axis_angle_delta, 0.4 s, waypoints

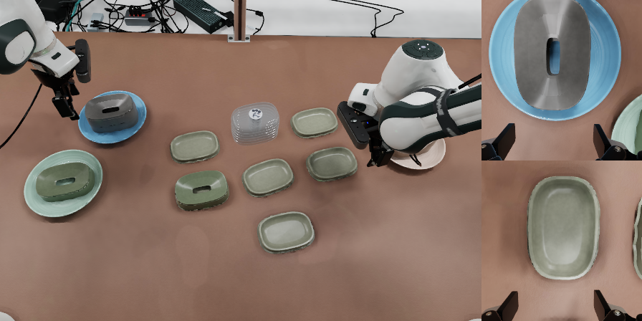R 482 -336 44, -1 -1 -100, 95 30 -1, 88. L 585 458 91, 0 0 -100, -97 -25 0, 88. Camera 0 0 802, 51 0 -86, 1 -100 1

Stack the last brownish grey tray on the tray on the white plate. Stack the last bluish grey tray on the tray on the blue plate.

right position: 0.6 0.6 -0.9; rotation: 0.29 -0.33 -0.90 1.7; gripper: 8.8
left rotation: 0.53 0.75 -0.39 0.1
